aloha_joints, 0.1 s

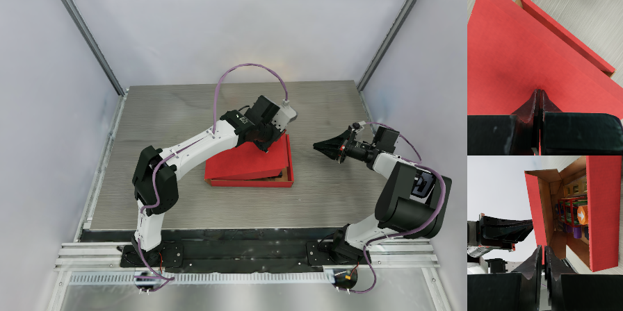R joints -25 90 43 0 -73 45, 328 -264 151, 57 79 -21, -14 -16 -98, 1. L joints -50 115 104 -38 4 5, 335 -93 155, 37 -54 -76, -82 -57 1, 0. Camera -112 24 853, 50 1 -87, -1 -100 -2
[-0.872, 2.015, 1.820, -0.664, 0.064, 0.091, 0.00, -0.432, 1.575, 0.753, 0.003, -1.281, 0.792, 0.02]

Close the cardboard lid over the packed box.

[-0.876, 2.032, 1.801, -0.630, 0.061, 0.087, 0.00, -0.432, 1.575, 0.753, 0.003, -1.281, 0.792, 0.01]
